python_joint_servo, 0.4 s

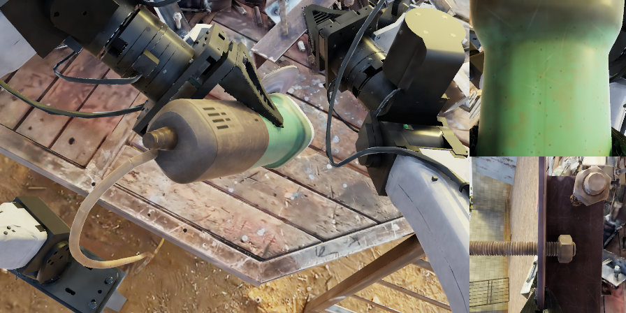R joints 27 97 64 17 -27 72, 416 66 248, 57 79 -25, 1 -31 -95, 3. L joints -13 66 75 -72 60 -70, 178 42 329, 3 -89 -45, 65 -33 69, 60. Camera 0 0 701, 38 11 -92, 49 -87 10
right.servo_j([0.472, 1.685, 1.109, 0.301, -0.469, 1.252])
right.gripper.move(0.003)
left.servo_j([-0.222, 1.149, 1.309, -1.256, 1.049, -1.224])
left.gripper.move(0.060)

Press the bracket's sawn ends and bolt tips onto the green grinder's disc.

right.servo_j([0.488, 1.672, 1.109, 0.421, -0.387, 1.302])
right.gripper.move(0.000)
left.servo_j([-0.233, 1.172, 1.333, -1.312, 1.043, -1.257])
left.gripper.move(0.020)
